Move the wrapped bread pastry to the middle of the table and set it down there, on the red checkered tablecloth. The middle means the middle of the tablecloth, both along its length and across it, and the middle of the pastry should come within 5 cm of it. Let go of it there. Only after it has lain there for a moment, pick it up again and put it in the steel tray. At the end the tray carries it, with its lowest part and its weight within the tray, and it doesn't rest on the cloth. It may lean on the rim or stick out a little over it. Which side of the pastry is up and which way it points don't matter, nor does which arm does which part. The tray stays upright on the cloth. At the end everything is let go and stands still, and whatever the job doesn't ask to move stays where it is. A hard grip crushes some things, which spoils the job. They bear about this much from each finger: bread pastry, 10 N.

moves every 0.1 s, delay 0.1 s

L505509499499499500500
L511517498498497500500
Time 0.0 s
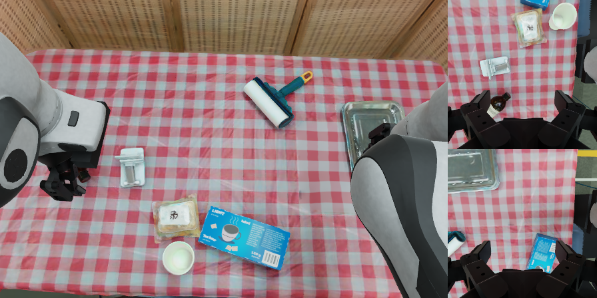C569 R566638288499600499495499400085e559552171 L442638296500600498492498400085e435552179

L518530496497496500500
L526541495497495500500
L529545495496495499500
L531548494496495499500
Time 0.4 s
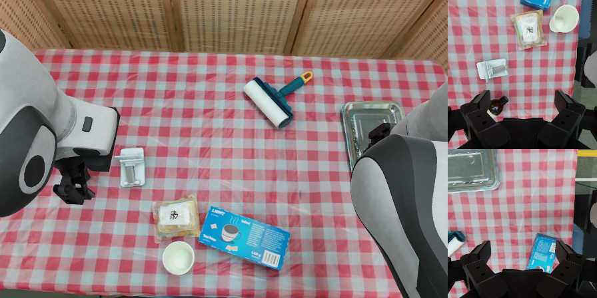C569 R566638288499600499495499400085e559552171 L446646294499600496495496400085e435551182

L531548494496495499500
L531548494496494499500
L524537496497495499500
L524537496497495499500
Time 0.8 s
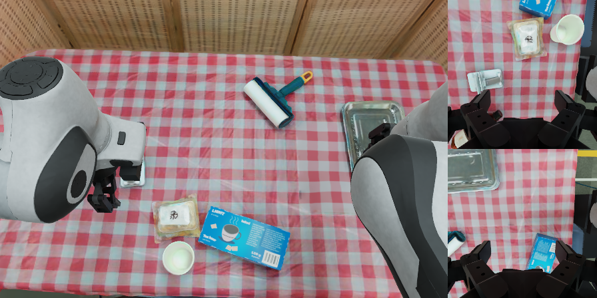C569 R566638288499600499495499400085e559552171 L453658293499600492498492400085e436549188

L525539496497495499500
L529544494497495499500
L524536494497496499500
L525539494496496499500
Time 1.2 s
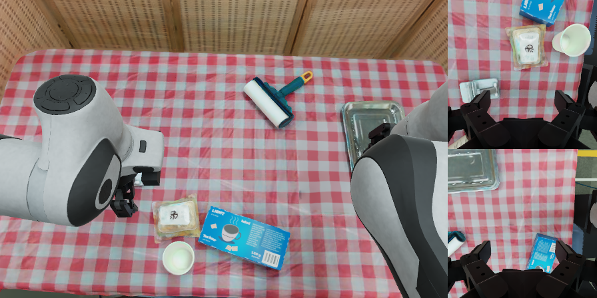C569 R566638288499600499495499400085e559552171 L459668292500600491501491400085e437546196

L525539495496495499500
L525540495497495499500
L524537494497495500500
L521533494496495500500
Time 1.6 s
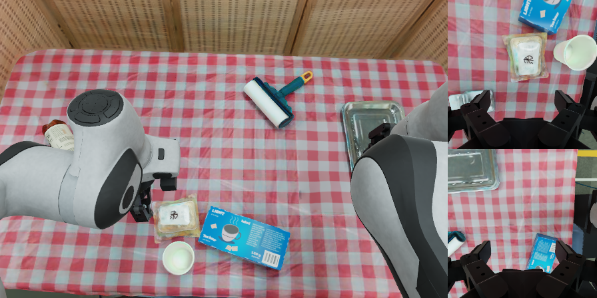C569 R566638288499600499495499400085e559552171 L464677291501599489504489401085e439545204

L519528495496495500500
L516524496497495499500
L515520498497496499500
L514517498498496499500
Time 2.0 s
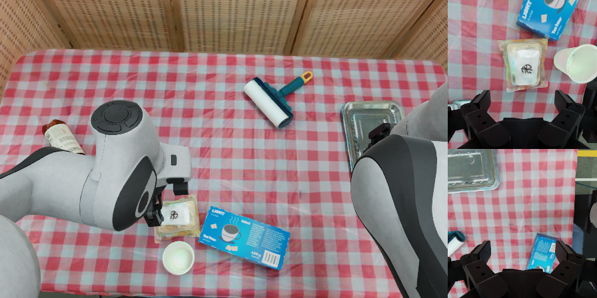C569 R566638288499600499495499400085e559552171 L467683290501599486507486401085e441544212

L514515499498497499500
L512511500498497499500
L512511500498497499500
L512511500498496499500
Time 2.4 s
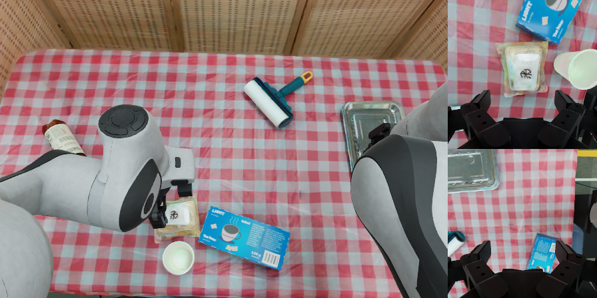C569 R566638288499600499495499400085e559552171 L469686289501599485509485402085e441544215

L513512500498496499500
L512510500498497499500
L511508500498497499500
L510506501
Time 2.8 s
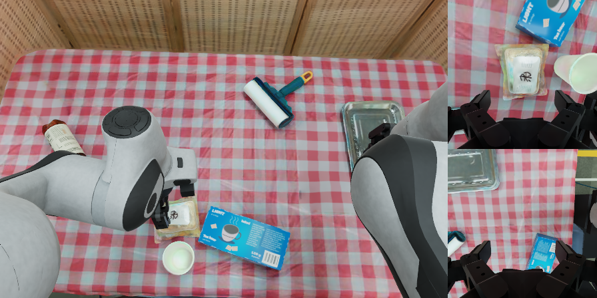C569 R566638288499600499495499400085e559552171 L470687289501599484510484402085e442544217

L509505501
L509504501
L508504500
L507504500
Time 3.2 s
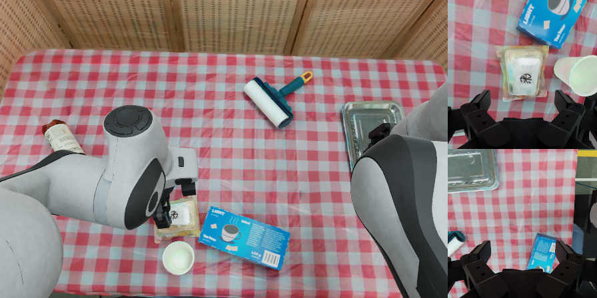C569 R566638288499600499495499400085e559552171 L471688289502599484512483402085e442544219

L505504500
L503502500
L501501501
hold
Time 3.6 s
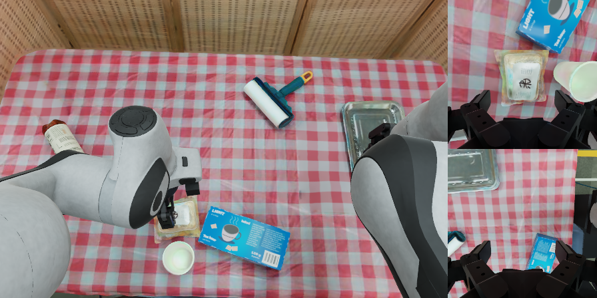C569 R566638288499600499495499400085e559552171 L472689289502598483512483402085e443544221

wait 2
L498499499
L498499499
L498499499
L498499499
L498499499
L498499499
L499510497
L499522495
L500536492
L501547489
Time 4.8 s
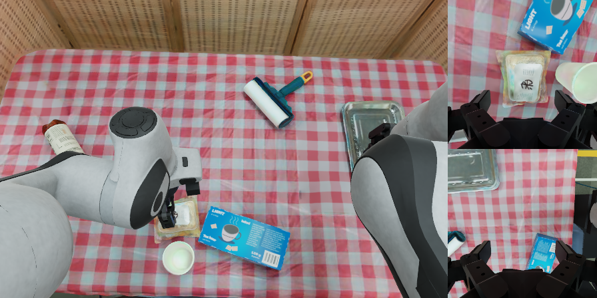C569 R566638288499600499495499400085e559552171 L472692289503599484513484402085e443545224

L502548488
L503544489
L504533492
L504524495
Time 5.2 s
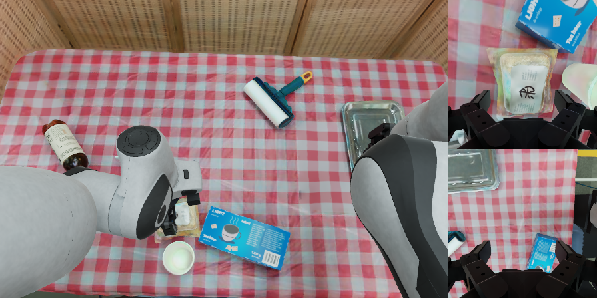C569 R566638288499600499495499400085e559552171 L471703286502599484513483402085e446547234

L504515497
L505510499
L505507500
L505506500
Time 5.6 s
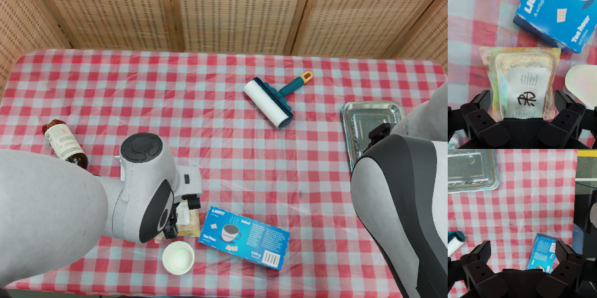C569 R566638288499600499495499400085e559552171 L471707285502599483513483402085e447548239

L505505500
L504505500
L504505500
L504505500
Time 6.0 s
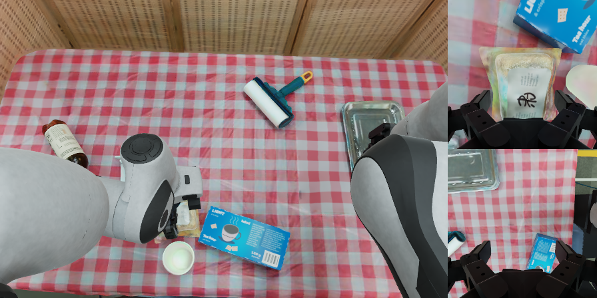C569 R566638288499600499495499400085e559552171 L471707285502599483513483402085e447548240

L504504500
L504503501
L502502501500500500477
L501501502500500500477
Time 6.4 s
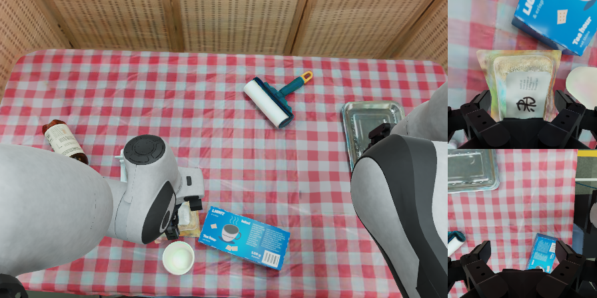C569 R566638288499600499495499400085e559552171 L472708285502599483512483402081e447549241

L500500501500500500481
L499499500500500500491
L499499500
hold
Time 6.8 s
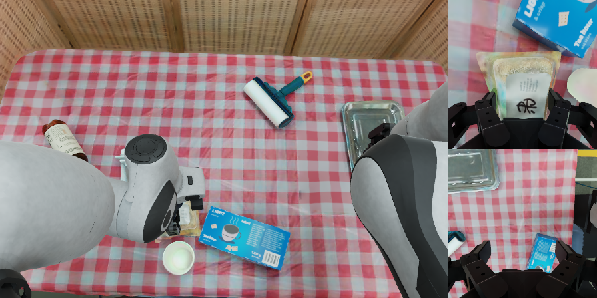C569 R566638288499600499495499400085e559552171 L473708286502599483512483402062e447549241

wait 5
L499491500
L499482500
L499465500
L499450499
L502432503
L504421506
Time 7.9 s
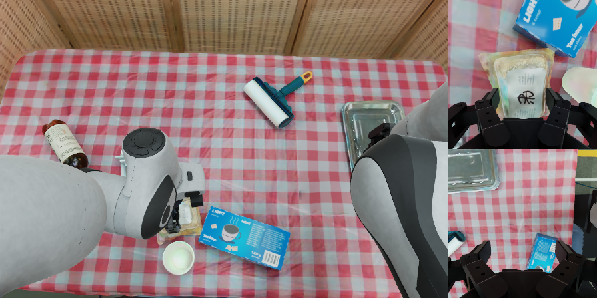C569 R566638288499600499495499400085e559552171 L473700287503598482512482402062e445546232

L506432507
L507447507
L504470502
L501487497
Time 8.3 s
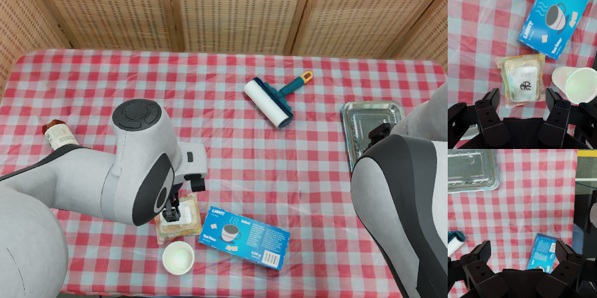C569 R566638288499600499495499400085e559552171 L476682291504599485512484402062e442544216

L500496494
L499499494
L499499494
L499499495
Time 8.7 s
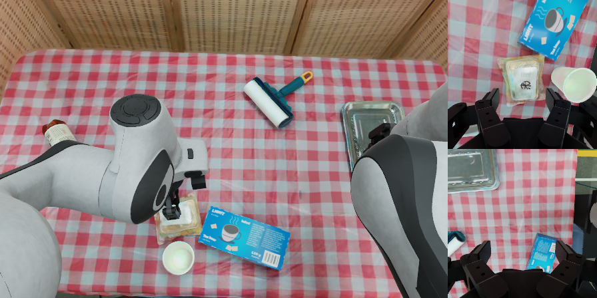C569 R566638288499600499495499400085e559552171 L476681290503599484512484402062e442544214

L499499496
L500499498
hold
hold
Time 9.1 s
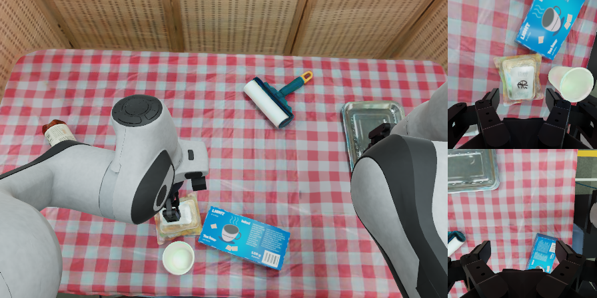C569 R566638288499600499495499400085e559552171 L476682289503598483512483402062e442544214

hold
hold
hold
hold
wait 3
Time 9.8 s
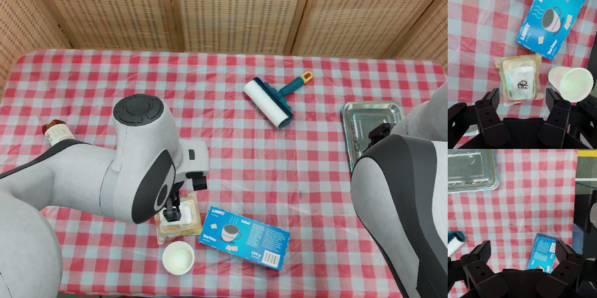C569 R566638288499600499495499400085e559552171 L476681289503599483512483402062e442544214

L496509497502497501516
L494518495505494501516
L492533493506493501513
L491545491507494501500
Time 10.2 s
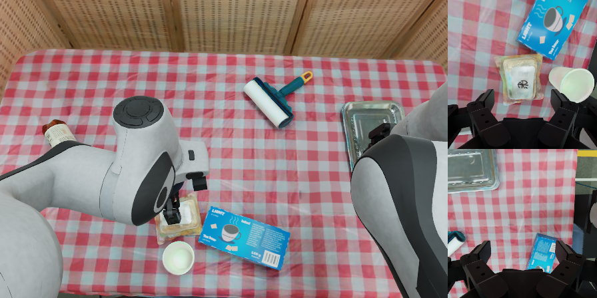C569 R566638288499600499495499400085e559552171 L475683289502599486516485402078e442544216

L491548490505495501500
L494548492503496500500
L497543495502497500500
L500538498
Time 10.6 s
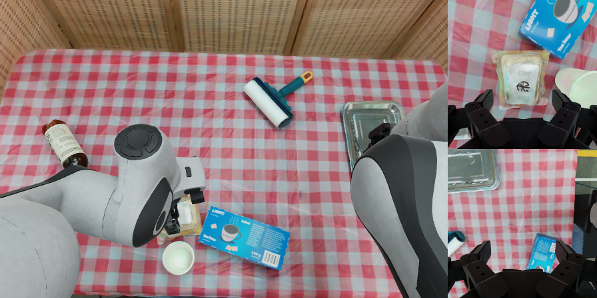C569 R566638288499600499495499400085e559552171 L473694286502599489520489403078e444545222

L500531499
L500527500
L500523500
L500520501
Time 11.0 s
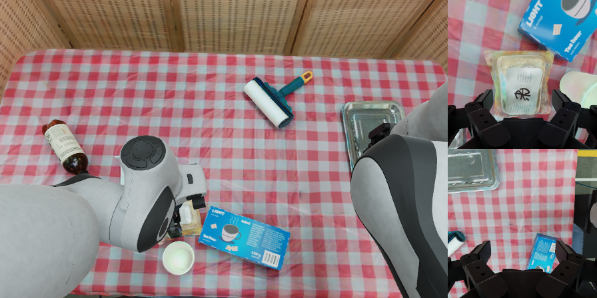C569 R566638288499600499495499400085e559552171 L473701285501599489521489403078e446546231

L500518501
L500517502
L500516502
L499516502
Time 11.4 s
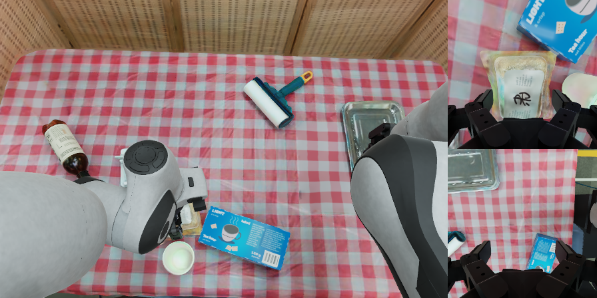C569 R566638288499600499495499400085e559552171 L473704285501599489521489403078e447547235

L499514502
L499513503
L499511503
L499509504
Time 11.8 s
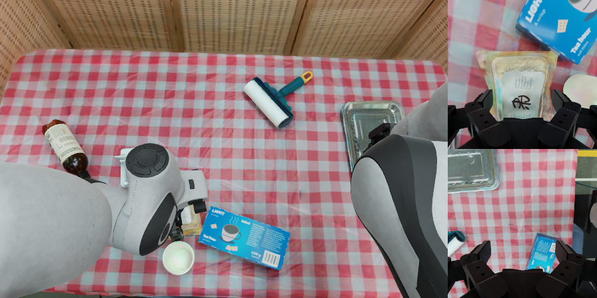C569 R566638288499600499495499400085e559552171 L473706284501599489521489403078e447548237

L499507504
L499506505
L499506505
L499506505
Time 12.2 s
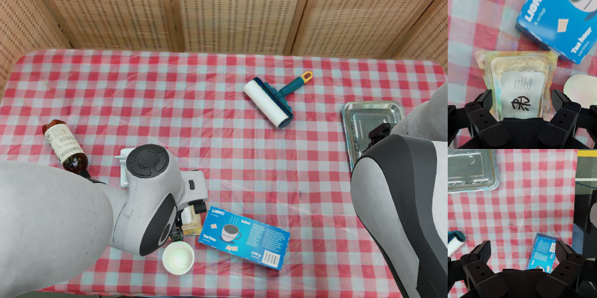C569 R566638288499600499495499400085e559552171 L474707285501599489521489403078e448548238

L499506504
L498505502
L499503502
L499501501
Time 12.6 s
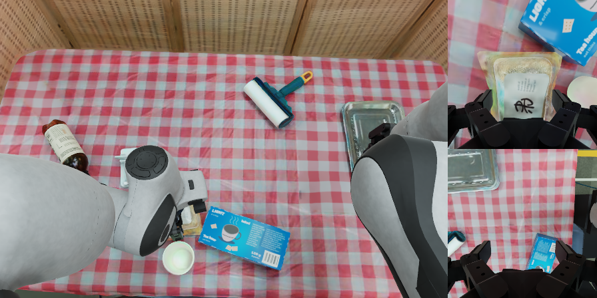C569 R566638288499600499495499400085e559552171 L473708285502600490522490403078e448548240

hold
hold
hold
hold
L500499500500501500483
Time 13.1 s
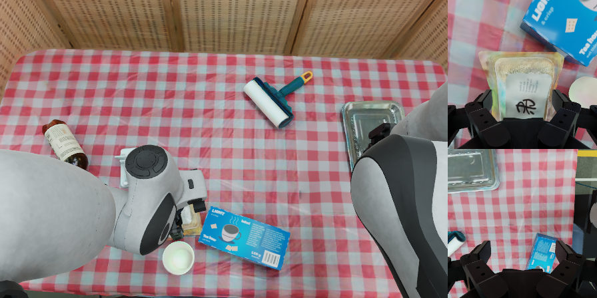C569 R566638288499600499495499400085e559552171 L473708286502599490522490403078e448549241

L500499500500501500483
L500499500500501500486
hold
hold
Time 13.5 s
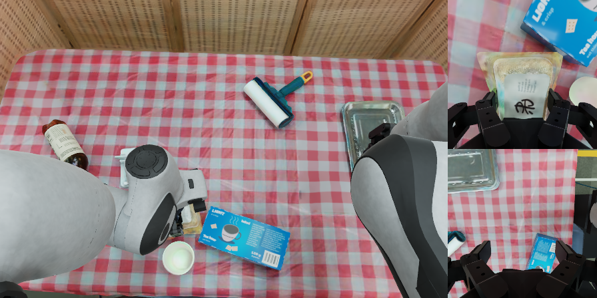C569 R566638288499600499495499400085e559552171 L473708286502600490521490403061e448549241

hold
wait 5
L499494499
L499488499
L499477499
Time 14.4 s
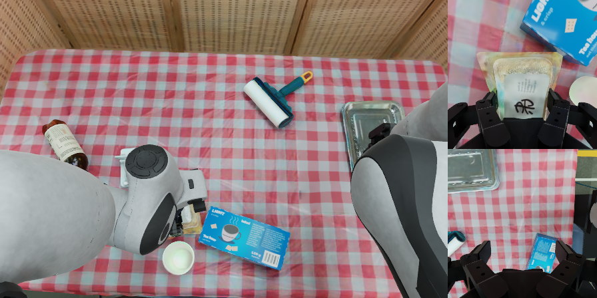C569 R566638288499600499495499400085e559552171 L473708286502600490520490403061e447548239

L500467499
L500453499
L501442499
L505437503
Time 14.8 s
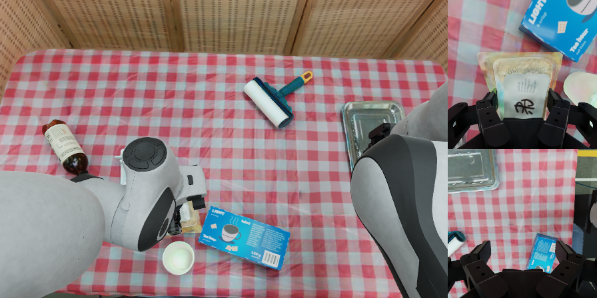C569 R566638288499600499495499400085e559552171 L473699286501599489520489403061e445546229

L509435507
L512448509
L513462508
L511479503
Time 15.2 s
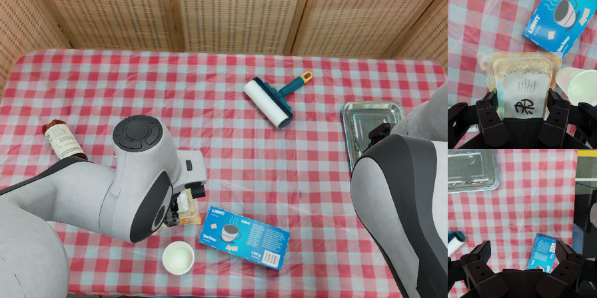C569 R566638288499600499495499400085e559552171 L474683290501600491519491402061e442544213

L509491499
L507497496498498499500
L507498496498498499500
L507498496498498499500
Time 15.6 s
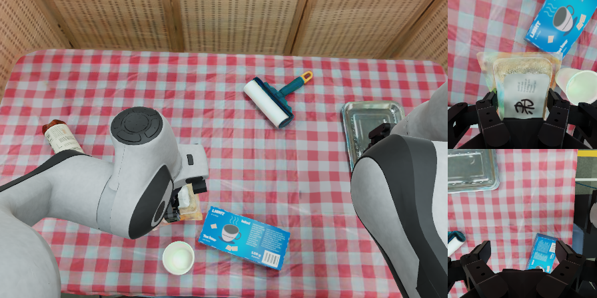C569 R566638288499600499495499400085e559552171 L475682290501600491519491402061e442544210

L507498497
L507498497
L506498499
L504499499
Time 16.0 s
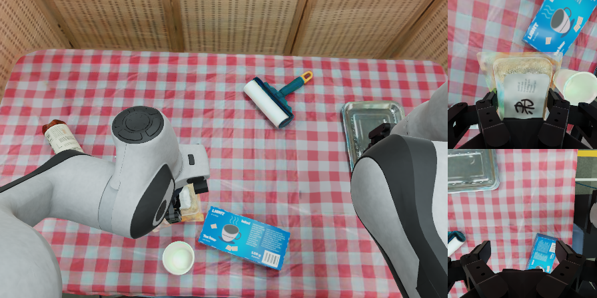C569 R566638288499600499495499400085e559552171 L476681290502599490520490403061e442544210

L502499499
hold
hold
hold
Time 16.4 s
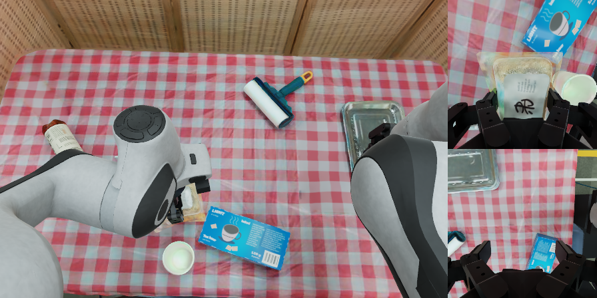C569 R566638288499600499495499400085e559552171 L476681289502599490521490403061e442544211

hold
L506500508
L512501515501502500500
L521501526500503500500
L528504535500504500500
L527506536499505501500
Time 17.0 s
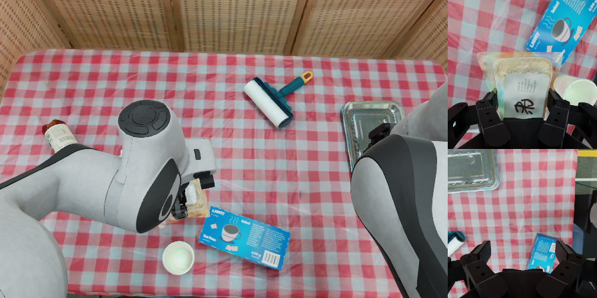C569 R566638288499600499495499400085e559552171 L481679294503600491519491402061e443544214

L528509539499505501500
L528510541499505501500
L528510542499505502500
L529511544499505502500
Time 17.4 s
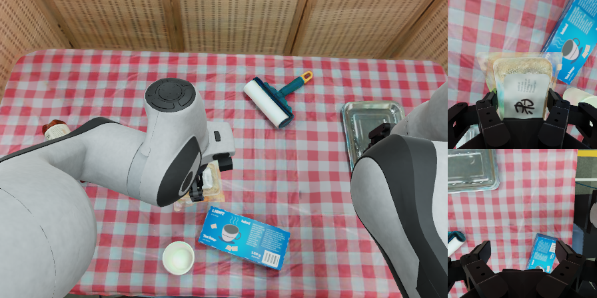C569 R566638288499600499495499400085e559552171 L490680303503600491515491402061e446545225

L530511545499505502500
L529512544499504501500
L529518544499504501500
L528523543499505502500
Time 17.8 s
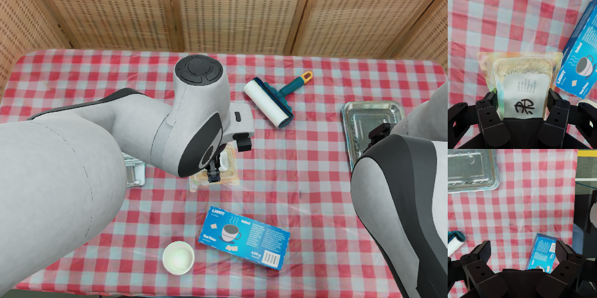C569 R566638288499600499495499400085e559552171 L499681314503600491512491401061e449548238

L527527541499505502500
L523536535499505502500
L518544531499505502500
L511542525500505502500
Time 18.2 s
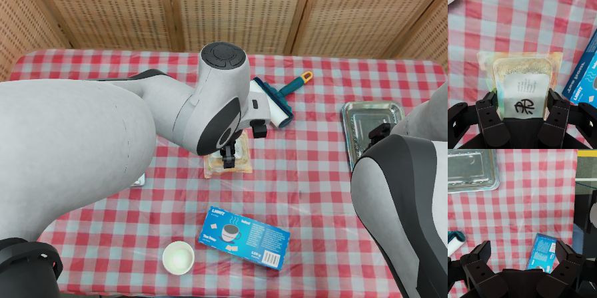C569 R566638288499600499495499400085e559552171 L506688322502599489508489401061e452553250

L506545521501504501500
L502546518502504500500
L500543515502503500500
L499539513503503501500
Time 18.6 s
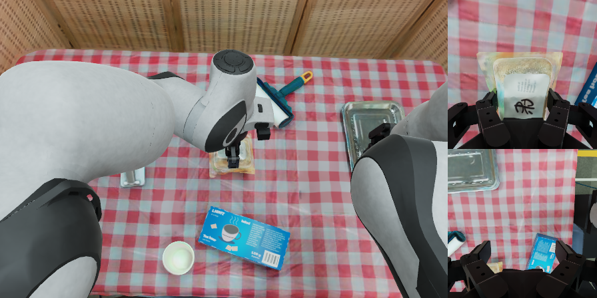C569 R566638288499600499495499400085e559552171 L508699324501599487506487401061e455559260

L499530512503502501500
L500522512503502501500
L500514512503502500500
L499510512504502500500
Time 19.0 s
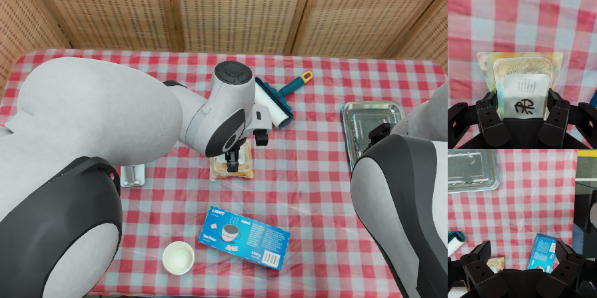C569 R566638288499600499495499400085e559552171 L508706324501599486505486401061e456563264

L498508512504502500500
L498508511504502500500
L498508511504502500500
L498508510504502500500
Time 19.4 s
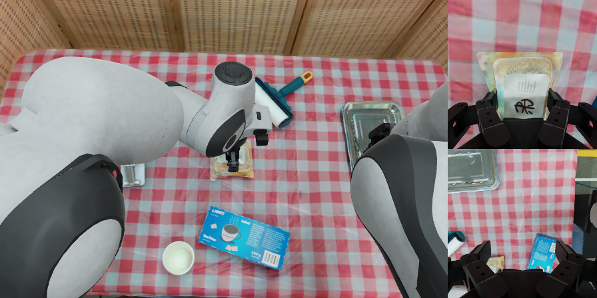C569 R566638288499600499495499400085e559552171 L509706324501599487505487401061e456563265

L497508510503502501524
L497508510503502501524
L497507510503502501521
L498507509503501500511
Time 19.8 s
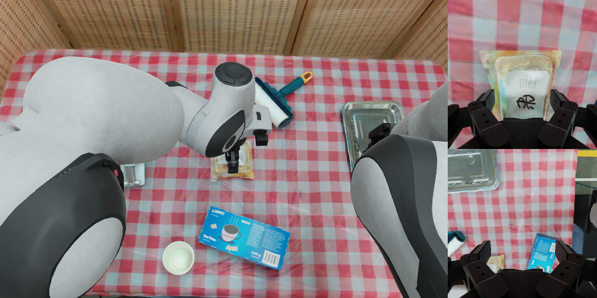C569 R566638288499600499495499400085e559552171 L508707326500599488504488401083e457564265

L499496505
L500485502
R494505504 L500468501
R488510508 L500454499
